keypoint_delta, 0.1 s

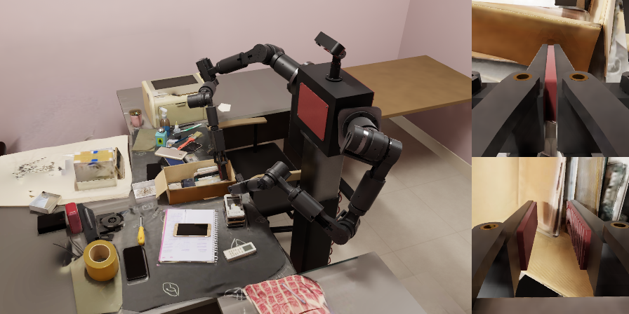R -58 1220 1632, 17 90 -39, -37 43 82, 26. L -24 1219 1535, -39 62 68, 87 1 49, 0. Camera 1282, 0 56 83, 100 0 0

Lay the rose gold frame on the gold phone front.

R502502499497502504501498496 L500500500
